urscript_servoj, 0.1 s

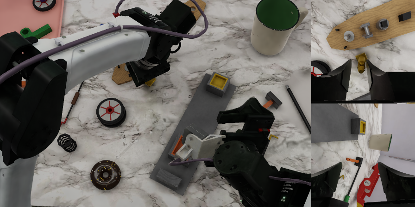R joints 63 76 16 22 46 -50, 245 -147 84, 89 15 -43, 45 -13 88, 87. L joints -40 125 94 -50 -28 -67, 379 75 35, 41 28 -87, 54 -84 -2, 33. Camera 1 -1 697, 41 6 -91, 4 -100 -5
servoj([1.1037, 1.3227, 0.2862, 0.3839, 0.7953, -0.8732]) # right
rq_move(0) # right
servoj([-0.6915, 2.1856, 1.6486, -0.8641, -0.4914, -1.1756]) # left
rq_move(157) # left

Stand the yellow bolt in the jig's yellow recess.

servoj([1.1037, 1.3227, 0.2862, 0.3839, 0.7941, -0.8732]) # right
servoj([-0.6870, 2.1865, 1.6496, -0.8453, -0.4655, -1.1756]) # left
rq_move(160) # left
